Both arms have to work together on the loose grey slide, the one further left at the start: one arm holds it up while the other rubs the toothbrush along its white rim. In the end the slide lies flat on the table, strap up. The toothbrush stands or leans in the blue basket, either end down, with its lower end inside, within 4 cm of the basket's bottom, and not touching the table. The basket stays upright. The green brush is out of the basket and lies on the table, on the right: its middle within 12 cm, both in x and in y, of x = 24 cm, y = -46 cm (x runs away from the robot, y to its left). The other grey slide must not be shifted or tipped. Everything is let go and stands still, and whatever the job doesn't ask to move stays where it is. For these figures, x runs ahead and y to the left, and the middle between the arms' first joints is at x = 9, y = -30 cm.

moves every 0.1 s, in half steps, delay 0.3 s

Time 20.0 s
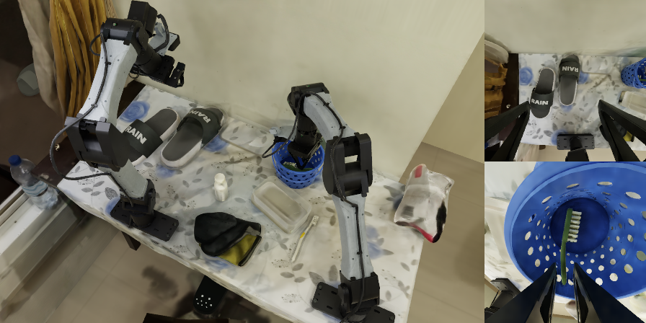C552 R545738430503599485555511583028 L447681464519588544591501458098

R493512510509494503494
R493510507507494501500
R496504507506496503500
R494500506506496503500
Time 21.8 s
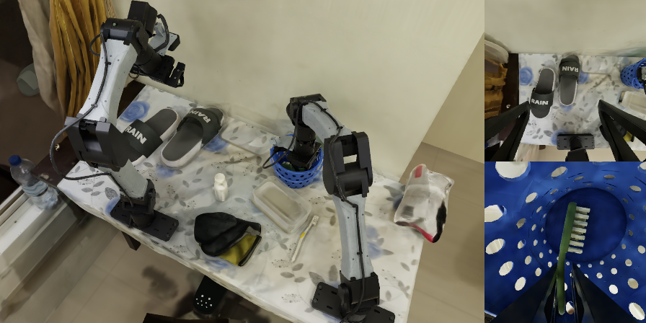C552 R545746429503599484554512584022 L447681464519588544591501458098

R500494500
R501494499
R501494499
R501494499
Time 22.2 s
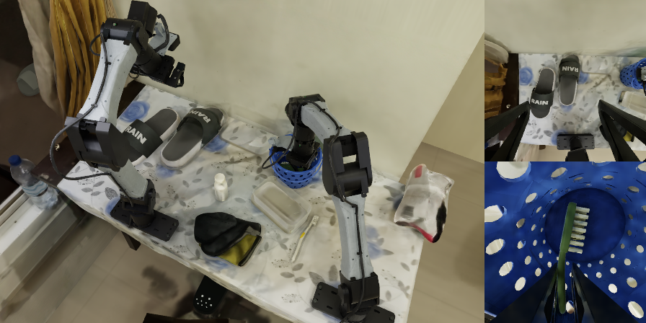C552 R544746429503599485553511584022 L447681464519588544591501458098

R501494499
R501496499
R503496500
R501496499
hold
R501496499
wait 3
R503498500500500500478
R501498501500500500478
R501500501501500501493
R500500503501500501495
hold
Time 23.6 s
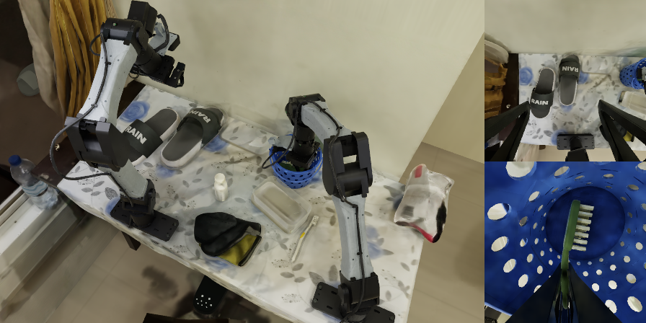C552 R545745429504599484553511584006 L447681464519588544591501458098

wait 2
R497498506
R497494509
R496488513
R496484516
R496490510
R497500506493500499496
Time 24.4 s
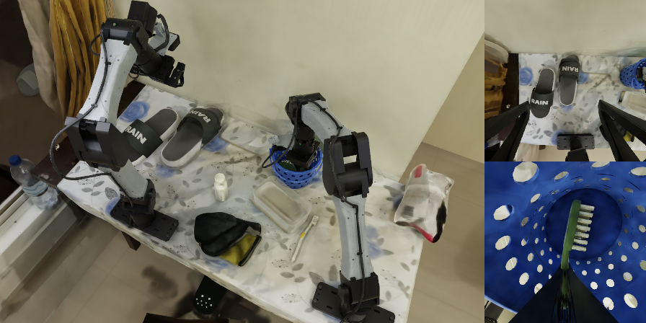C552 R544743430503599486553510584005 L447681464519588544591501458098

R499518496489500497496
R501528493487500496496
R501536490486500497496
R503536491489500497496
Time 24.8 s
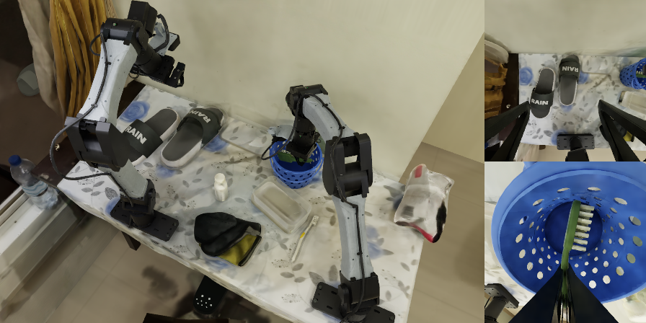C552 R543737433502600491553507585005 L447681464519588544591501458098

R501534496490500499496
R501532496490500499496
R500530497491500497496
R500520497493500499496
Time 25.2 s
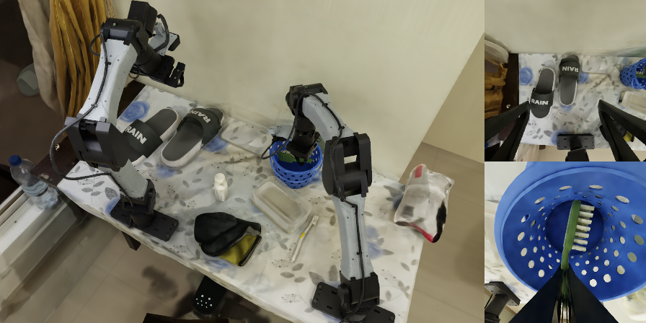C552 R544738433502599489553508585005 L447681464519588544591501458098

R500504500
R501494501
R499494501
hold
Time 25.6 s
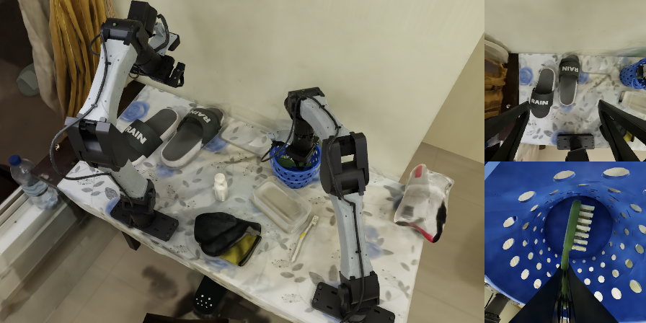C552 R544742432504599484553512584005 L447681464519588544591501458098

hold
hold
hold
hold
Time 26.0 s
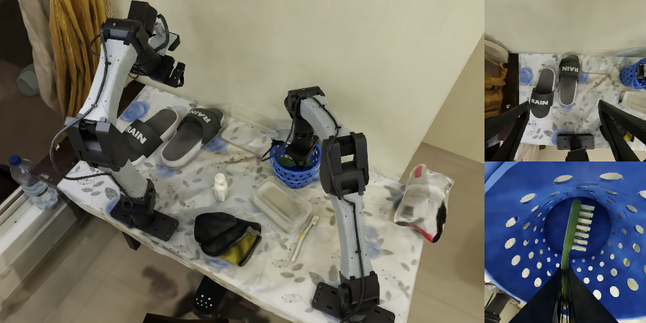C552 R544742432503599485553511584005 L447681464519588544591501458098

R500490503507500501496
R502480507511500503496
R506460506520500505496
R507434507530498507496
R510406501538498509496
R514394500544500512496
R518392495543500511496
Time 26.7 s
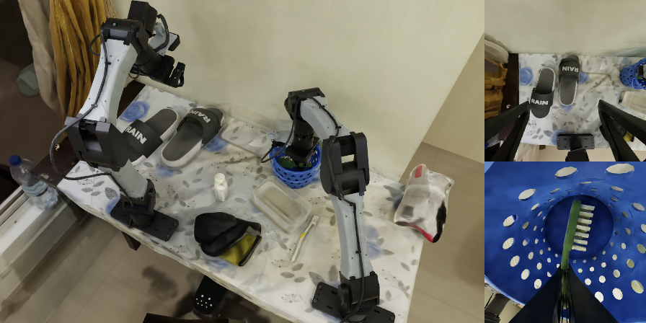C552 R544741431503599486552510585005 L447681464519588544591501458098

R517396494538500509496
R511412500533500509496
R506428500527500507496
R504456501517500505496
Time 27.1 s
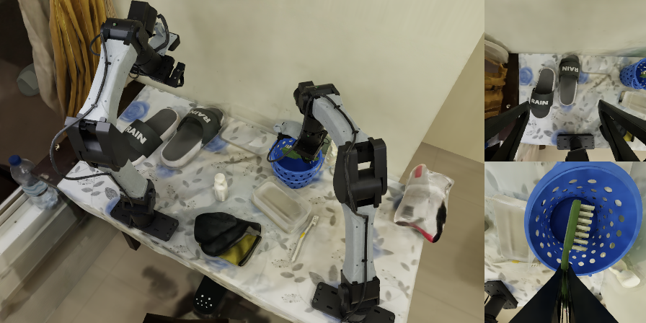C552 R547723428498600506552496585005 L447681464519588544591501458098

R501476504513500504496
R501488504509502503496
R503490506509502503496
R502488507509502503496
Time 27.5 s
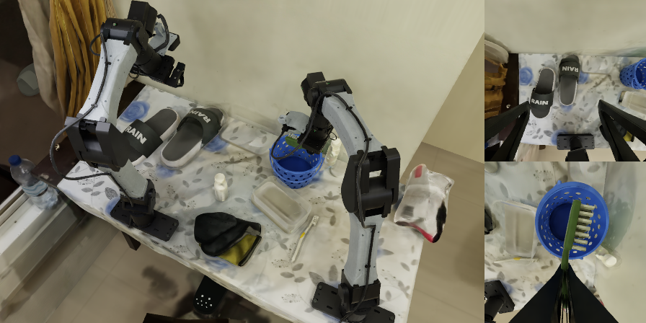C552 R547717428497599512552491585005 L447681464519588544591501458098

R502488507509502503496
R500488506509502503496
R501488504509502503496
R499492504
R499498504
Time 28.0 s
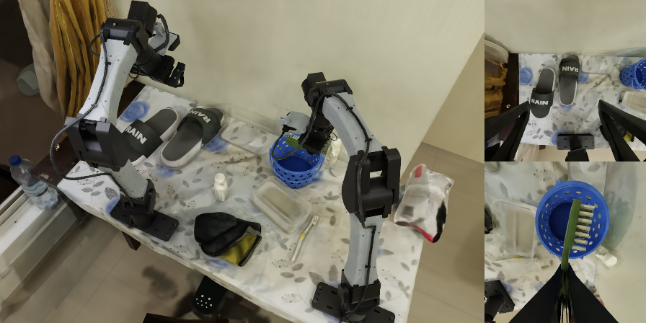C552 R548716427496599514552490585005 L447681464519588544591501458098

hold
hold
R501504499
hold
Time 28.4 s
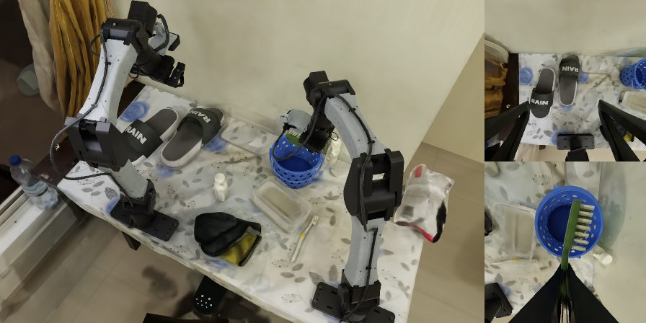C552 R547715428496599517552488584005 L447681464519588544591501458098

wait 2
R505502489501508504496
R512500479504516510496
R525496454509524514496
R533482443514530517496
R530478449516528518496
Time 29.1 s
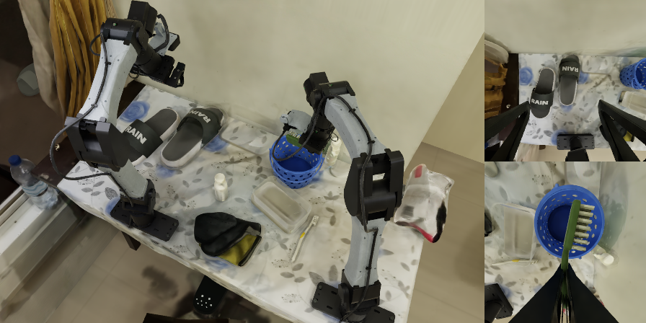C552 R548718426495599515555490583005 L447681464519588544591501458098

R529482450516530518496
R530494451516530518496
R529502447512528517496
R532508450514530517496
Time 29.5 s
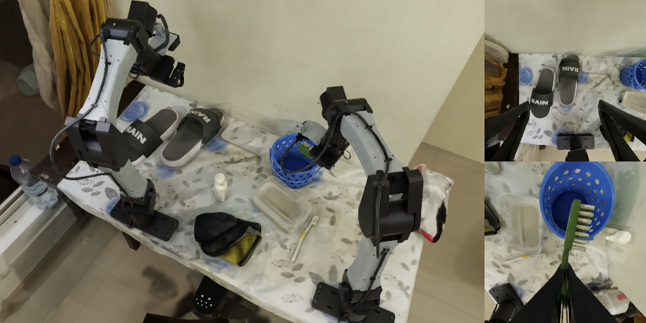C552 R555716415491597521568491573005 L447681464519588544591501458098

R530516454517532520496
R526520464514528517496
R524530473516526515496
R521540481519526515496
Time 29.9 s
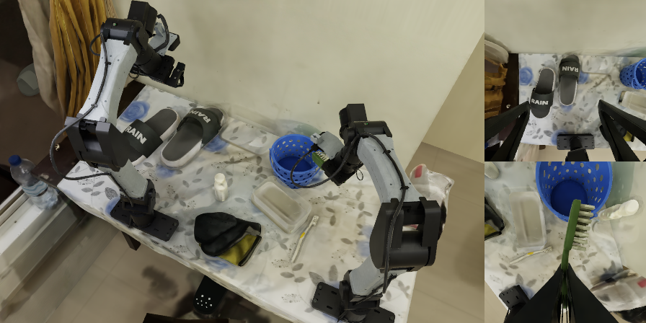C552 R561718403487596527580494560005 L447681464519588544591501458098

R521546481516526515496
R521550484517526514496
R520550491520524514496
R521558487519524515496
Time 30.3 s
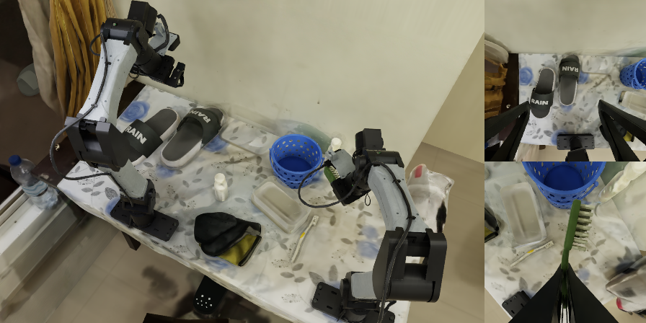C552 R566727394485594532589498546005 L447681464519588544591501458098

R514534500516516510496
R514534503517514508496
R514540503516514507496
R520556488513516507496
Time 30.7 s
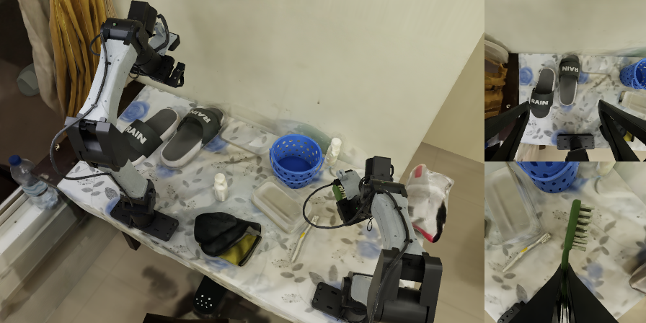C552 R569738387484591537594503533005 L447681464519588544591501458098

R518562490509512506496 L493508499499492499500
R516560498510506501496 L484516499497484497500
R508550500506500500496 L472532498494468494500
R504544499503498500496 L462538499493458493500
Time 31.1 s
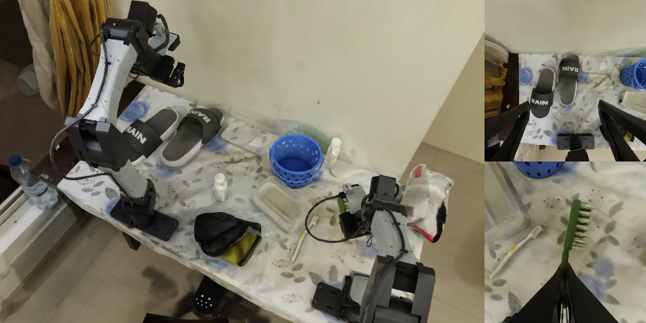C552 R572747383484590540597506525005 L447681464519588544591501458098

R503520506 L458540501493450490500
R503506511507496498496 L455540504494446492500
R503498514507494498523 L455540504494444492500
R502498513504494499523 L453540502496444490500
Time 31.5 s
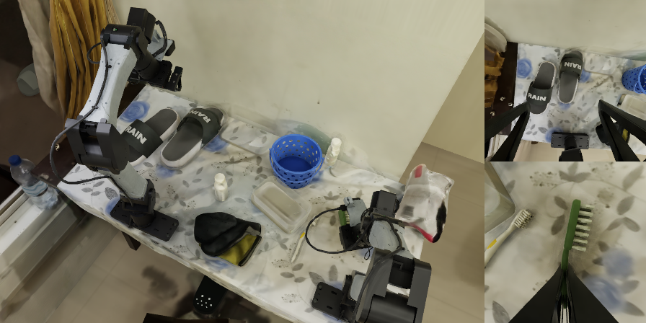C552 R572756380484590540597508521005 L442688463514590541597496476098

R502482507504496499517 L453540502496444490500
R501464504 L453540502496444490500
R500434500503502497500 L456538502494446492500
R500410497501506499500 L456538502494446492500
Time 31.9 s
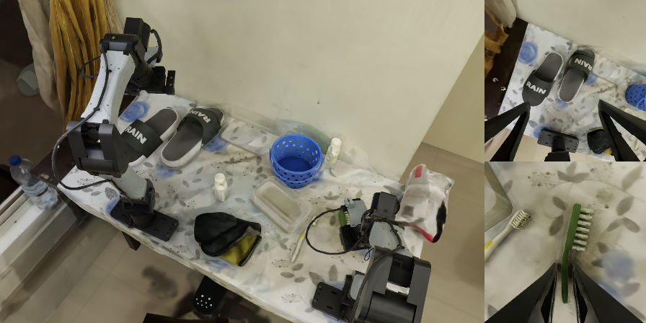C552 R573756381484590541597507522027 L436695463508591540600491499098

R497426492499506499500 L465528502497458494500
R480448475480518498500 L463532501497458494500
R460468461466528498500 L462538499494454494500
R451478461460538492500 L455548498493448493500
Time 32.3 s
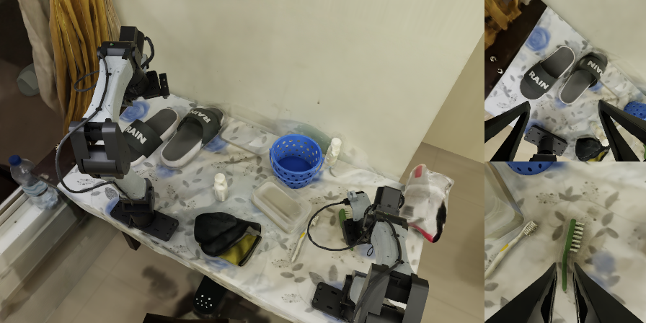C552 R573743382486587547598505521027 L430702463503593537596487525098

R461484462462550488500 L453552497493446493500
R471496464467558482500 L452556498491444494500
R475500468474562478500 L453560499490444493500
R478498473487562473500 L452570501490444493500
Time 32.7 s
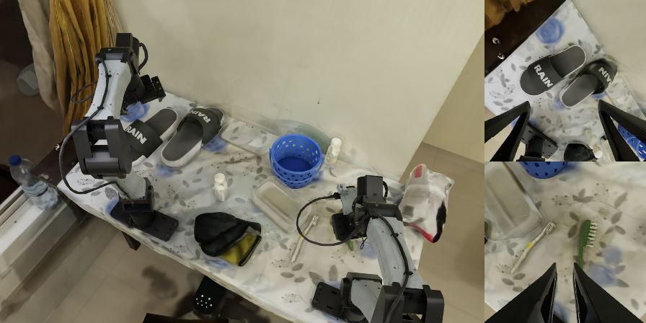C552 R562739379488593535599506516027 L425708462499594534588485545098

R483490480501562470500 L450580499490444493500
R483486486515560470500 L459574499491452494500
R480482492525556471500 L466562501493458496500
R476482493536552477500 L477536503497472500500
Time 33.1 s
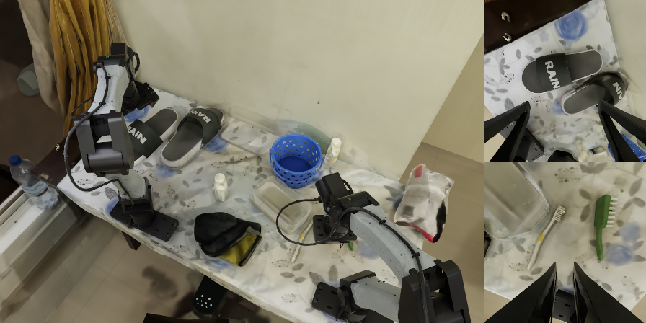C552 R554741372503598522600498497027 L418718462495596527573485567098

R473482496546548481500 L484520502499482501500
R489480506541540487500 L487510499499490501500
R490478510544536492500 L490508496497492503500
R492476514545532494500 L491510492496494501500
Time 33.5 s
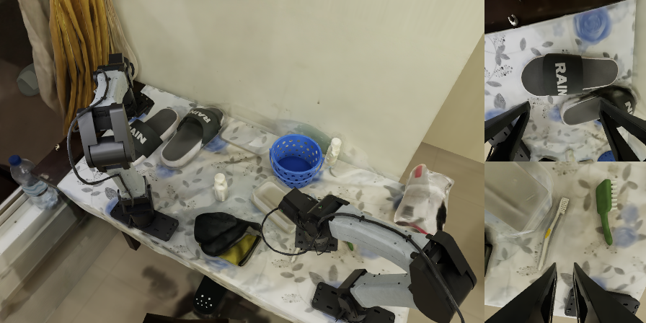C552 R545741368517594530598489481027 L415725462493597524561485577098

R482478510545522494500 L493510490494496503500
R492480514537518494500 L494510492496496501500
R495476517535516495500 L496506493
R495476517534514497500 L497504494
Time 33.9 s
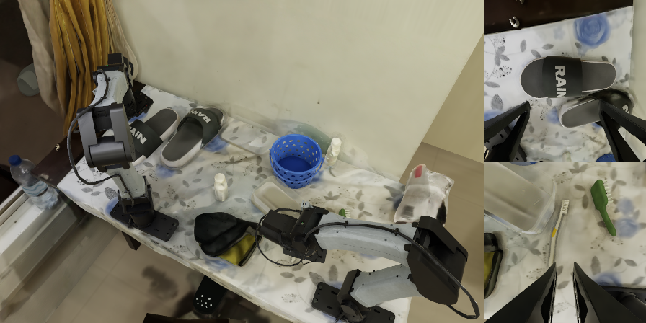C552 R541742366522588541595491469027 L414725463493597525560484579098

R492476514532510495500
R492476514531508494500
R490474516530508495500
R490474516531506494500
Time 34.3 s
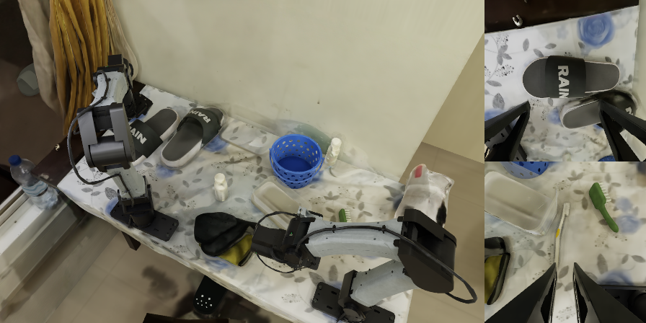C552 R539742366524584549593495463027 L414726462492597524559486580098

R495476514528506494500
R500476514524504493500
R506476517518504493500
R509476517517502491500
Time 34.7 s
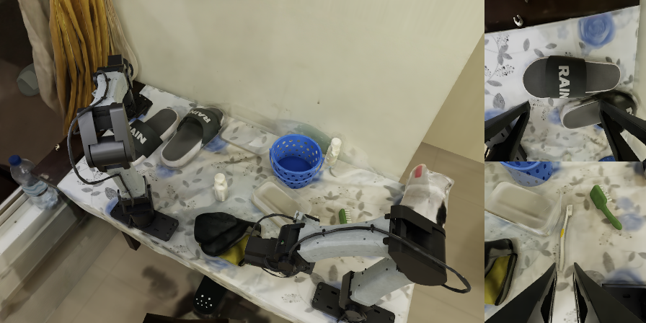C552 R536741365525580555592499460027 L413726462492597524559486580098

R507476515514500491500
R509478514513498490500
R507480513511498491500
R507486510508498491500
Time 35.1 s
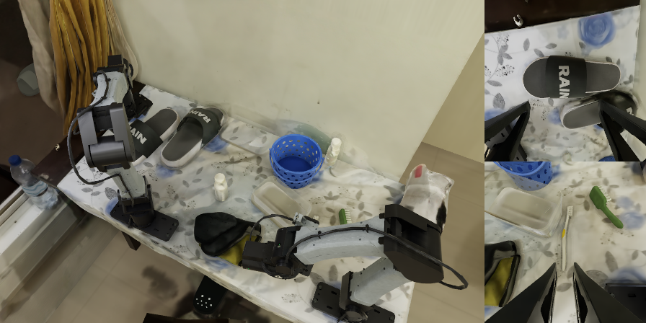C552 R536741366525578557591501458027 L413726462492597524559486580098

R504492507506498494500
R501496504
hold
hold
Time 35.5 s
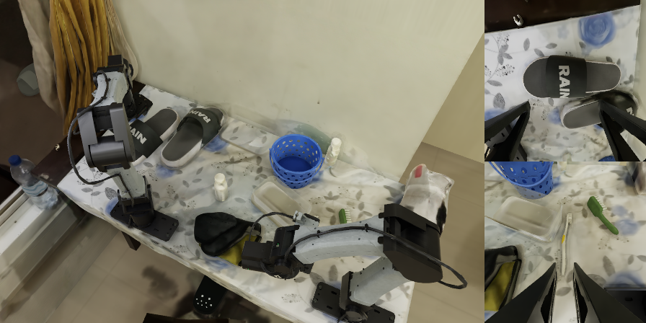C552 R537739367528575560591499459027 L414726462492597523559486580098

hold
hold
R490516504500498506500 L499512513503502500500
R483530512500496508500 L496522524507502501500
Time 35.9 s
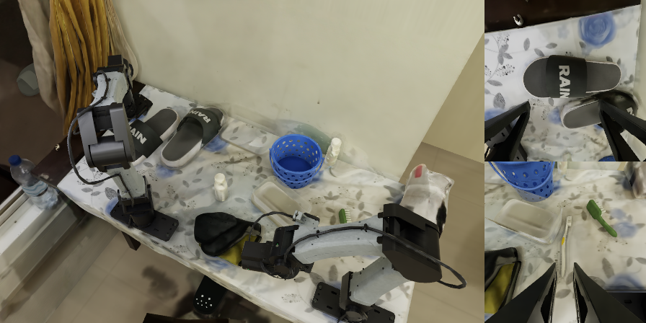C552 R537738368528574561591499459027 L414726462492597523559486580098

R485552519502496510500 L493546533507502501500
R492570523502496507500 L492560540507502501500
R499576524501498504500 L492564537507502501500
R499570524 L492560537507502501500
R496558521503498506500 L494548535510502501500
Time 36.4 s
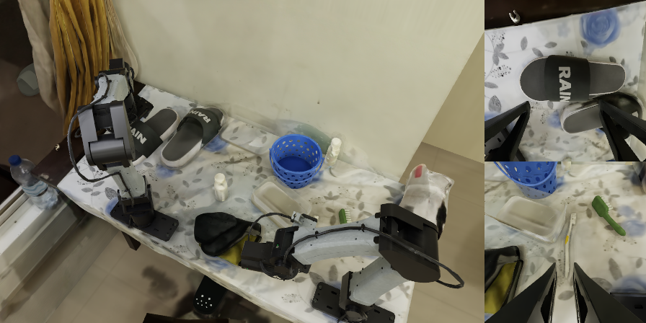C552 R536744369526574562592501460027 L413733463492597522558487580098

R499550518503500506500 L493540533510502501500
R497542514503500503500 L496532527507502501500
R502536513 L496526524507502501500
R506528508501500501500 L496520518504502501500
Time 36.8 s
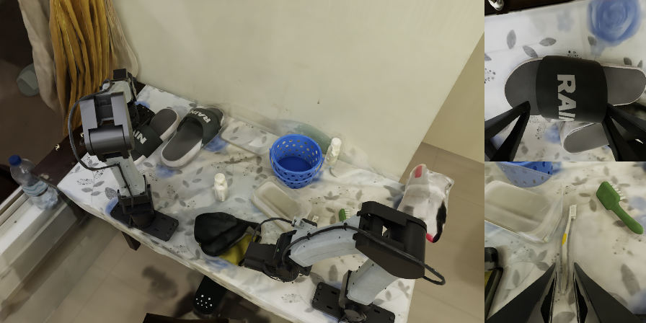C552 R537753371527574561592500460027 L412743465492597521558487580098

R509522506 L499516513
R510520501497500500474 L499510510503502500460
R508520497496500499474 L499504510503502500460
R508520494494500500490 L497502509501502501460
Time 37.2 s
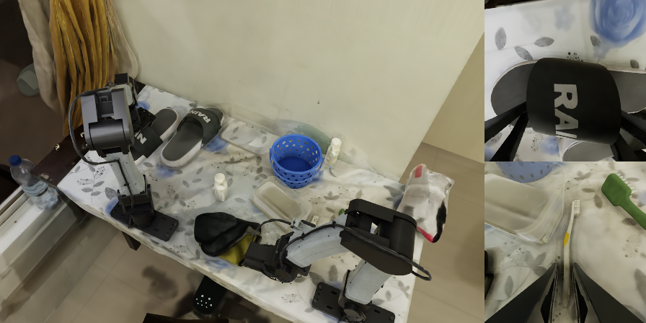C552 R537756373527573563592501460019 L412747466492597522558487580090

R507520493493500502493 L499502507501502501460
R508520491492500500493 L499502507501502501460
R508520491493502502493 L499502507503502500460
R508500489490502502492 L497478509503504500490
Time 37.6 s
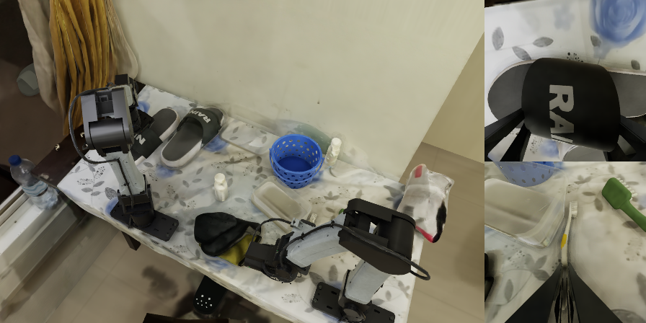C552 R538756374527572564592501460009 L412747466492597522558487580080

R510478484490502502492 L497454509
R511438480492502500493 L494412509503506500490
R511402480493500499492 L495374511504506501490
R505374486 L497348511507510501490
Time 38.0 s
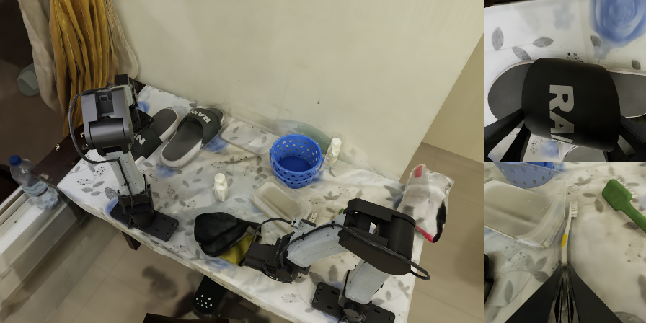C552 R538756374527573563592501460009 L412747466492597521559488580080

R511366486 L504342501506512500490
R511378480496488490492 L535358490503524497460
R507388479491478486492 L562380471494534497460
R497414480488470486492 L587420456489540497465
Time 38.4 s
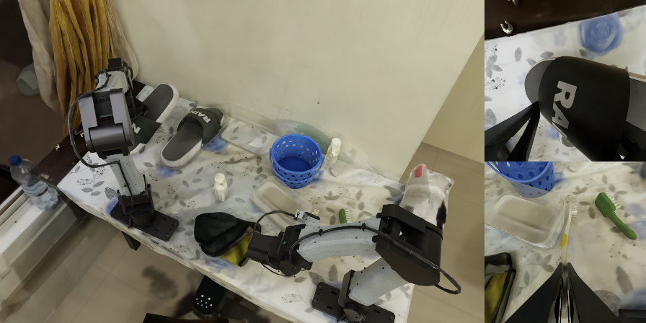C552 R537741372523575562592504460009 L410727470491596526561485578041

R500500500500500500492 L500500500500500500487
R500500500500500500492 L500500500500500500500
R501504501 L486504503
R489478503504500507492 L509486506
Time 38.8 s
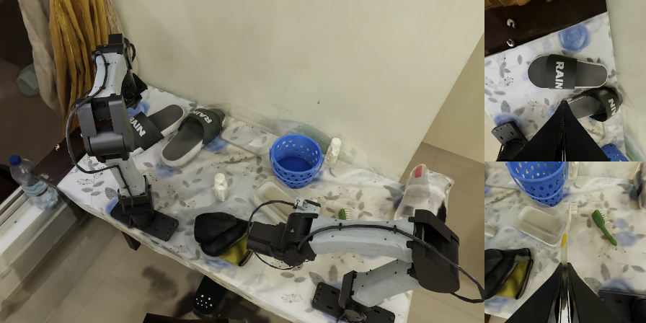C552 R535729370519577561595501468009 L418714469495596526572485568000

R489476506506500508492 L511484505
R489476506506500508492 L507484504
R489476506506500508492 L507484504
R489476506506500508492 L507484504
